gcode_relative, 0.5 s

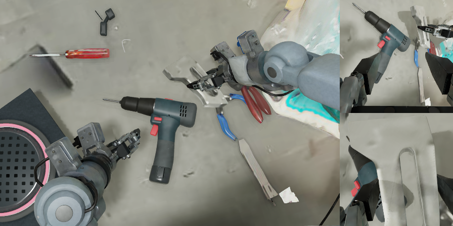R 493 -104 93, 27 58 -77, 39 -80 -46, 67. L 351 112 310, 44 -40 -80, 9 -87 49, 58. Camera 141 76 1336, 22 -7 -97, -28 -96 0

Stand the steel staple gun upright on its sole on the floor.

T1 G91 G1 X-50.5 Y7.7 Z22.7 A11.3 B3.6 C-2.4 S26.5
T2 G91 G1 X5.5 Y-51.7 Z-18.7 A-0.9 B5.3 C-0.2 S57.7
